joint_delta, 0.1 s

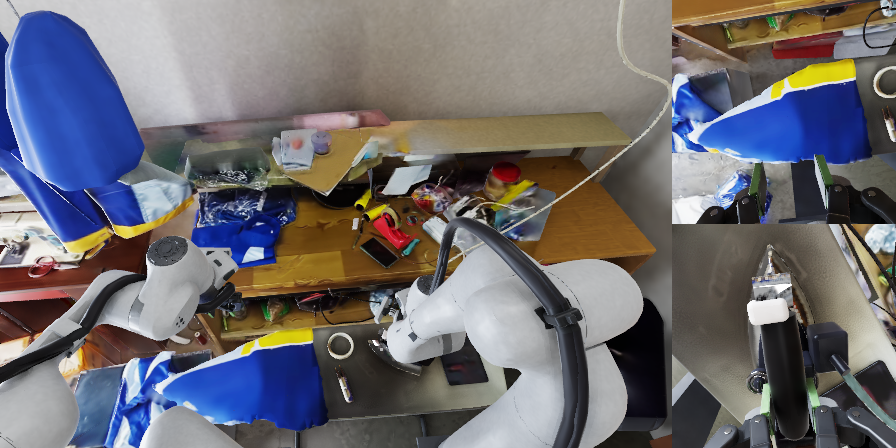R joints 18 4 -5 -167 3 171 -52, 327 -201 24, 0 0 -100, 90 -44 0, 32. L joints -35 -55 43 -161 41 120 -21, 348 321 257, 17 0 -99, 1 -100 1, 48. Camera -101 41 1079, 67 -3 -75, -6 -100 -1

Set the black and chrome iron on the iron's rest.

R467494493489501504409468 L500500500500500500500501
